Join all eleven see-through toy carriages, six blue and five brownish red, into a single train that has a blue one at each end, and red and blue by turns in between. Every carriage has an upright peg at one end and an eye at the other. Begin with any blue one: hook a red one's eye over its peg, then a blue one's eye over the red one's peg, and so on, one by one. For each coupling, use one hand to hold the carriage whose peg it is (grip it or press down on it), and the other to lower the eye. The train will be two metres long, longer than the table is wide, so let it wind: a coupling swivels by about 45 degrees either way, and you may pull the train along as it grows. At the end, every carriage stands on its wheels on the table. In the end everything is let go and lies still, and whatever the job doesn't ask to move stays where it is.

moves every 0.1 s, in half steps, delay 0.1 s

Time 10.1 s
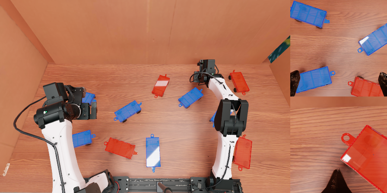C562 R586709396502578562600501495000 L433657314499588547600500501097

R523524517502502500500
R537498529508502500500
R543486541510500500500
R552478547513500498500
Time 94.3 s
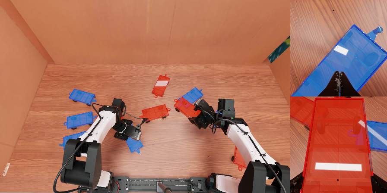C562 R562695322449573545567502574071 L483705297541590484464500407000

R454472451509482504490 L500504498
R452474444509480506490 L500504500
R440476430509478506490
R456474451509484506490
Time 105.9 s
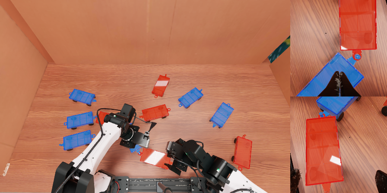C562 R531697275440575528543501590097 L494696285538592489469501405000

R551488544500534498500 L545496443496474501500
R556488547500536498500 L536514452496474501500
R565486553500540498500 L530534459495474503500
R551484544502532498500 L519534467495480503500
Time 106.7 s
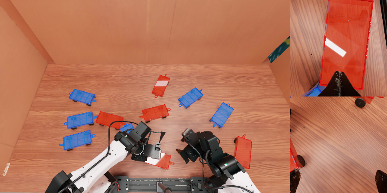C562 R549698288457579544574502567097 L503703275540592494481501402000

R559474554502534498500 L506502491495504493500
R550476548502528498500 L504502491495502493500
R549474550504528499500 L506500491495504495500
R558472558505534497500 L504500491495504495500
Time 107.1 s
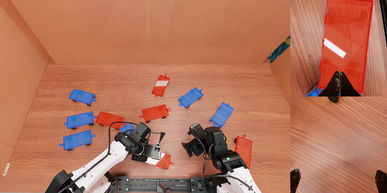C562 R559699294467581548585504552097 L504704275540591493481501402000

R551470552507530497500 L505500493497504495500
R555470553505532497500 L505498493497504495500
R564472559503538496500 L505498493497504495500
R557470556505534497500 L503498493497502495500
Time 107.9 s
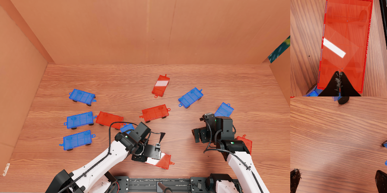C562 R576699307487585552598503520097 L504704274540591493481501402000

R570472558502542498500 L503500493497502495500
R563472553505536497500 L503500494
R567474554503538496500
R575474557502542498500
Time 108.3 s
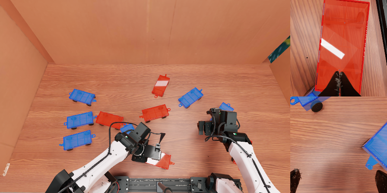C562 R583699313495586551600503505097 L504704274541591491481499402000

R565474553502538498500
R567476554502540498500
R575476557502544498500
R568476550503538496500
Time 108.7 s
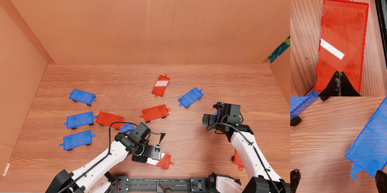C562 R594699320505588548599503484097 L504704273542590491481499402000

R572476550503540496500
R577474555502544498500
R568478548502538498500
R571480544502542498500
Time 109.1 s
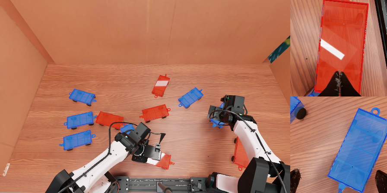C562 R602698327512588545595503469097 L504704273542590491480499402000

R575480545500542498500
R569480544500540498500
R564490539500536498500
R555496533502532498500
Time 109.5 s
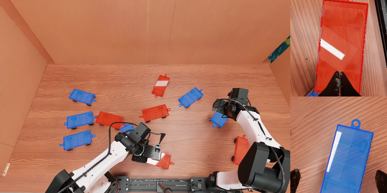C562 R610698333519589541588503452097 L504704273542590491480499402000

R554500529502530498500
R548498525502526498500
R539498522503520494500
R530498516505516493500
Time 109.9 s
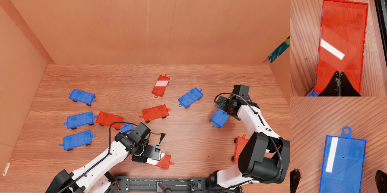C562 R616702336522590536581503442097 L504704273542590491480499402000

R526500513506514491500
R520504510503512493500
R518514503499512494500
R516520499499512494500
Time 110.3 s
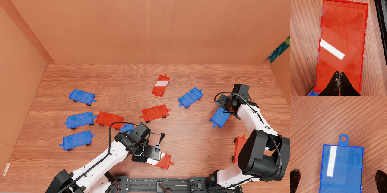C562 R618702338526589538579503438097 L504704273542590491480499402000

R515516499499510494500
R511514494497508495500
R509508496497506495500
R507506497497506495500
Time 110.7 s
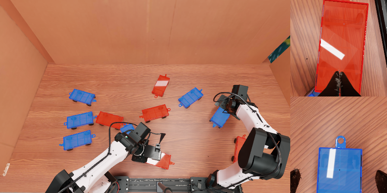C562 R619703338528588538577502436097 L504704273542590491480499402000

R507506497499504496500
R507506497
R507506497
R507504497
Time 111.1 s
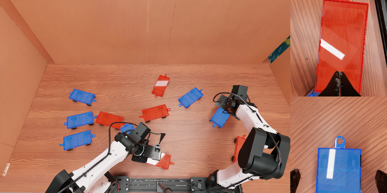C562 R619704338529588538577502436097 L504704273542590491480499402000

R507502497
R506504499
R506504499
R507502497
R507504497
R507504497
R507504497
R505520497
R505534497
R501544494
R499542494494504499500
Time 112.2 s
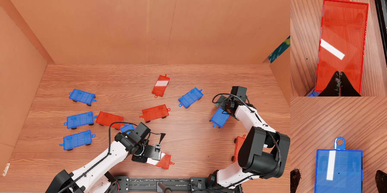C562 R619708338530587538577502436097 L504704273542590491480499402000

R501532496
R500524498
R502520498
R501522496
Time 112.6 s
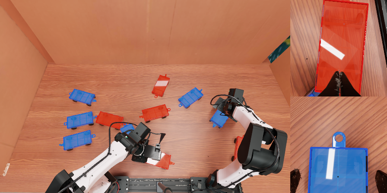C562 R619712338530588537576501435097 L504704273542590491480499402000

R501522496
R501522496
R500516498
R500510498
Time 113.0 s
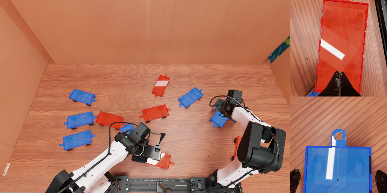C562 R619714338530588537576501435097 L504704273542590491480499402000

R500506498
R502504498
R502504498
hold
hold
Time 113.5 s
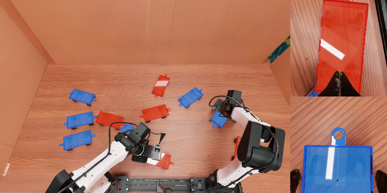C562 R619715338530588537576501435097 L504704273542590491480499402000

hold
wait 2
R500500500500500500462
R500500500502500500462
R500500500502500500482
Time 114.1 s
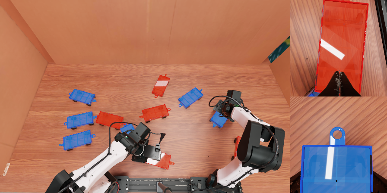C562 R619715338531588536576500435071 L504704273542590491480499402000

R500500500500500500489
R500500498500500502489
R500500500500500502489
R498470498 L500504500
R497440495500496500490 L500506500
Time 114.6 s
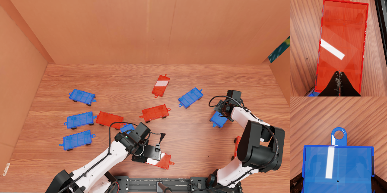C562 R619715337531588536575500434071 L504704274542590491480500402000

R496408499502494500490 L498510500
R500410512509494498490 L498510500
R496390524517484495490 L498508498
R484384511515474495490 L498506498
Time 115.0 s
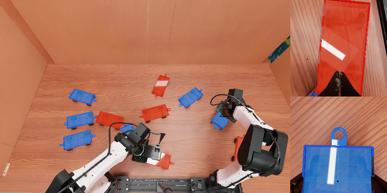C562 R618710333529591530576497435071 L504705274543590492480500402000

R475378501515468497490 L498504498
R465398500517456497490 L500504498
R457426492515448497490 L500504498
R446456475509442498490 L500504498
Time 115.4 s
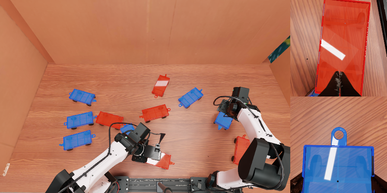C562 R615698331526589537584498446071 L504705274543590492480500402000

R440478464505438497490 L498504498
R438480464505436497490 L498504498
R439476468507436497490 L498506498
R439474468509436498490 L498506498
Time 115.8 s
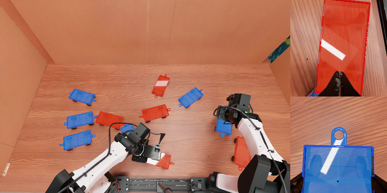C562 R607696323516589543596496473071 L504705274543590492480500402000

R437478466508436500490 L500504498
R434480461506434499490 L500504498
R434482461506434499490 L500504498
R434482461508434500490 L500506498
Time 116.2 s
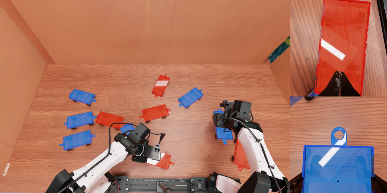C562 R600696317506589546600495497071 L504705274543590492480500402000

R434482461508434500490 L498506498
R435482459508434500490 L498506498
R434482461510434500490 L498506498
R432482461510434502490 L498506498
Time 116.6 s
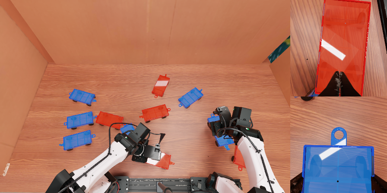C562 R592696310494589545597494525071 L504705274543590492480501402000

R433482459512434502490 L498506498
R433484459512436502490 L498508498
R433484459512436502490 L498508498
R431484458511436504490 L498508498
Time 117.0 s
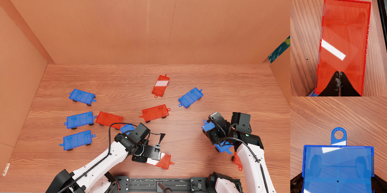C562 R584695303482589542585493552071 L505705274543590492480501402000

R433484459513436505490 L498508498
R433484459513436505490 L498508498
R433484457513436505490 L498508498
R433484455513436507490 L498508498
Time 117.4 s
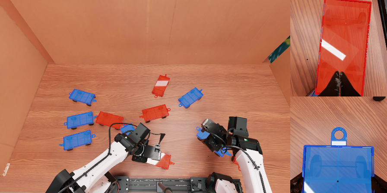C562 R574695294470589535564492576071 L505705274543590492480501402000

R435484455513436507490 L498508498
R435484455513438509490 L498510498
R433486455513438509490 L498510498
R433486455512440510490 L498508498
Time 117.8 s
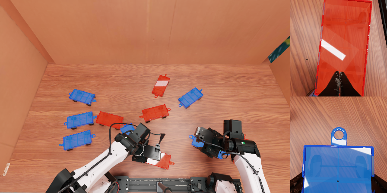C562 R567695288461588526542491590071 L505706274543590492480501402000

R433486457512440510490 L498506498
R433486457510442510490 L498506498
R433486455510442512490 L498506498
R436490449508444512490 L498506498
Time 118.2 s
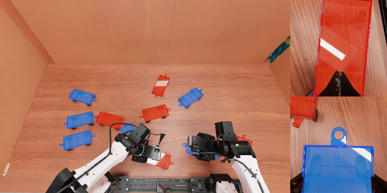C562 R558695281455588516513489598071 L504706274543590492480500402000

R439492446506444511490 L498506498
R449510449506452513490 L498506498
R461524458504464513490 L500506498
R470530466502472513490 L500506498
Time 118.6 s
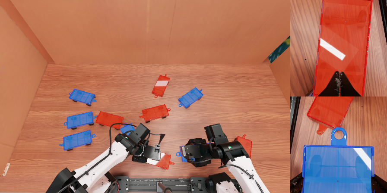C562 R550699273451587503484488598071 L504707274543590492480500402000

R472522474504476511490 L498506498
R475512479504480513490 L498506498
R483510484500488508490 L498506498
R487508491500494508490 L498506498
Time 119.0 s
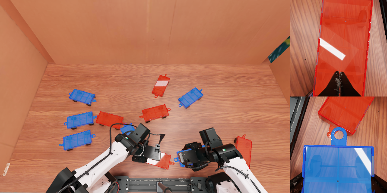C562 R549703270451587500476487596071 L504707274543590492480500402000

R491508496501498506490 L498504498
R493508497499500504490 L498504498
R494508497 L500504498
R496510497500502500490 L500504498
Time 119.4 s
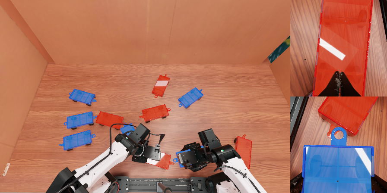C562 R548706270451587500475486596071 L504707274543590492480500402000

R498508498 L500504498
R496502497 L498504498
R496498499 L498504498
R494494499
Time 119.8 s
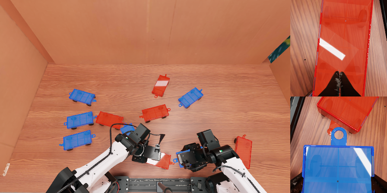C562 R549708270453588501476486596071 L504707274543590492480500402000

R493494497 L500504498
R493494497
R493494497499500506490
R493494497499500506490
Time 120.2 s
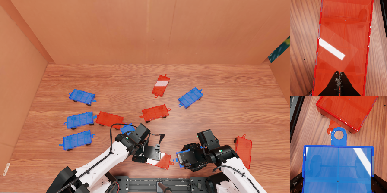C562 R549708270453588501476486596071 L504708274542590491480500402000

R493494497499500506490
R493494497499500506490
R493494497499498506490
R493494497501498506490
R493494497501498506490
R493494497501498506490
R492492499501498506490
R492492499501498506490
R491498496499496504490
R489504494495494503490 L500502500
R489508492494492501490
R490512490492492499490 L500504500
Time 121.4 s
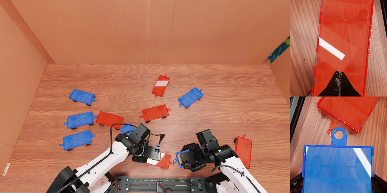C562 R548708270453588499474488596071 L504708274542590491480500402000

R489510492494492499490
R493506495496496499490
R496502497
hold
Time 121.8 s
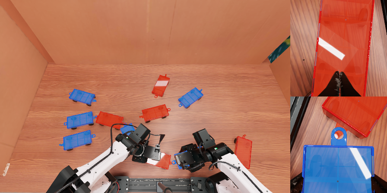C562 R547710269454589494471491595071 L504708274542590491480500402000

hold
hold
L487514493499500508500
R500498498 L472526487495500515500
R504512489488500498490 L474524489495498513500
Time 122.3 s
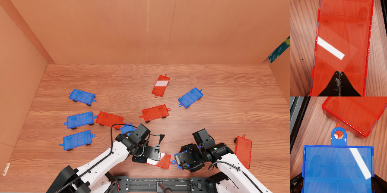C562 R547710269455589494471491595071 L504709273542590491480499402000

R506524481479500494490 L476522489495498513500
R506522481481500494490 L476522487495500513500
R501514494490500498490 L476522487495500513500
R497512504 L478522490497500514500
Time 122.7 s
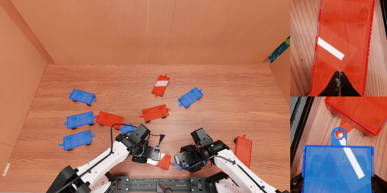C562 R547713267457589486471501596071 L504709273542590490480499402000

R497510504 L478522490497500514500
R500506500498498500490 L476522489497498514500
L476522489495498513500
L476522489495498513500
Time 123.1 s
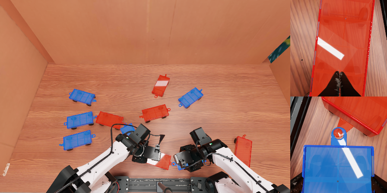C562 R547715267457589485471502596071 L504709273542590490480499402000

L481516492498500510500
L487514495499500508500
L491510496499500506500
L494506499501500504500
L498504502502500502500
L501500504502500500500
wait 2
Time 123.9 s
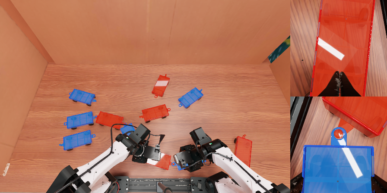C562 R547715267457589485470502595071 L504709273542590491480499402000

hold
hold
R500500500500500498528 L485512495499500508500
R500500500500500498528 L472524488495498515500
R500498500500500500518 L474524489495498515500
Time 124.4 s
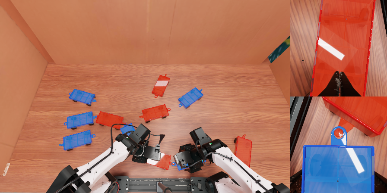C562 R547715267458589485470502595088 L504709273542590491480499402000

R496498499 L474522487495498513500
R492472511504502503500 L483498493498500510500
R490446520505504505500 L490472498499500506500
R485420534509506506500 L499448504502500500500
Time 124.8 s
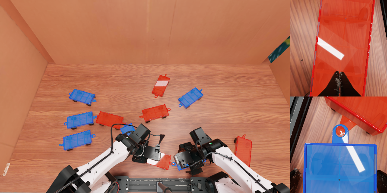C562 R548714267459590484470503595097 L504709272541591489480497402000

R480406543515508509500 L515424517510500492500
R481406547513516509500 L509422516514500488500
R482406550508524510500 L490434500510500490500
R486406552504528509500 L472448487507500493500
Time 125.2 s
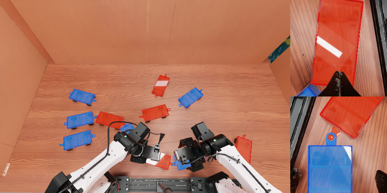C562 R546702271458590488472500596097 L502702271539591488480496402000

R484424562500538508500 L473460493509498498500
R482442572498548510500 L474472495510496502500
R482460574494554509500 L509488518510496502500
R481464576496554511500 L539498540508496501500
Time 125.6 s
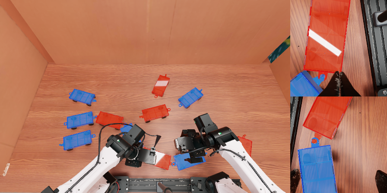C562 R545692282455589497492499600097 L497698269539592491482498402000

R484468560496544509500 L541500540506496501500
R486464564496546509500 L534506527503500496500
R483458578500550510500 L528508515503504486500
R486462564502540509500 L519506508502506488500
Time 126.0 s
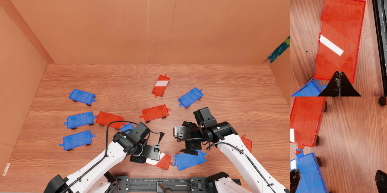C562 R542689292453588507514500599097 L503700274540592494483501402000

R487464567500544508500 L507504493497506493500
R485464577500548508500 L503498493497506495500
R488466565502540509500 L505496495499504496500
R488468565500542508500 L505496495499504496500
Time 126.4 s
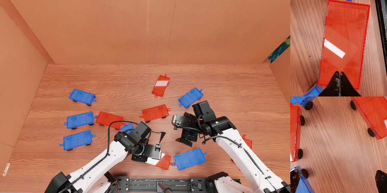C562 R541686302453587517533500594097 L504701274540591492481500402000

R486466575502548509500 L503496494
R482464592504554509500 L503496496
R480466592502558509500 L503496496
R480472592502560509500 L505496495
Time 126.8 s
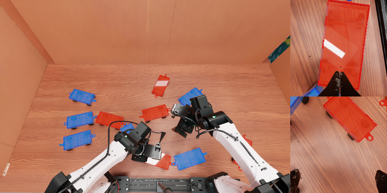C562 R540685313456586527550499586097 L504701274540591492481500402000

R482474592504560511500 L505496495
R484476593504562509500 L503496494
R486478593504562509500 L503496496
R484480595506562509500 L503496496
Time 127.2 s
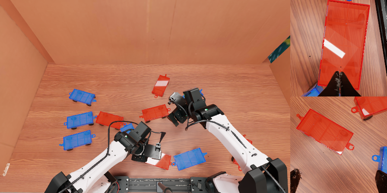C562 R537684327464585539572499569097 L504701274540591492481500402000

R488482597508562510500 L503496494
R488486597509562508500 L503496494
R488488597509562508500 L503496494
R488492597511562508500 L503496496
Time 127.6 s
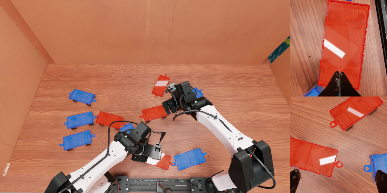C562 R534686343477584550590499544097 L504701274540591492481500402000

R488492597513562509500 L503496494
R488494597513562507500 L503496496
R488496597515562507500 L503496496
R490498596515562507500 L503496496
